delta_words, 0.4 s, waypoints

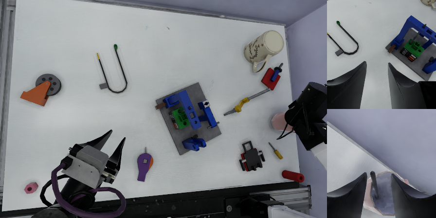R 662 543 86, 88 35 33, 45 -41 -79, 36. L -4 451 -11, 47 20 86, 88 -19 -43, 32. Camera 700, 23 97 12, 97 -23 0

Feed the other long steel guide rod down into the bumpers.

R left 2 down 9 away 5 tipnear 1 ccw 2 tipleft 1 open 1 L right 0 tipaway 0 open 1
